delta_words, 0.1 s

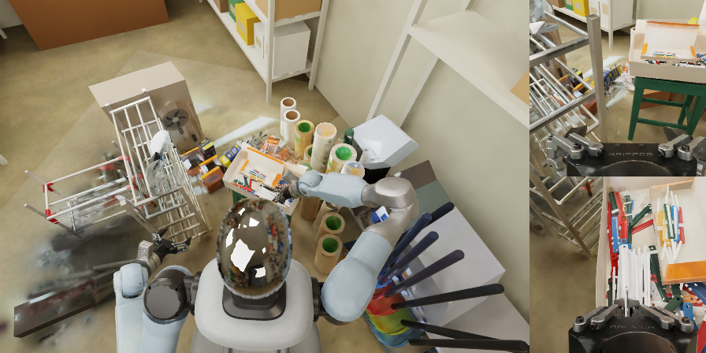R 57 1245 702, -46 86 22, 51 4 86, 6. L -321 1128 487, 27 57 78, 95 -1 -32, 104. Camera 1708, 1 83 56, 100 -1 0

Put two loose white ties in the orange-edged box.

R right 1 up 13 away 2 tipaway 0 close 6
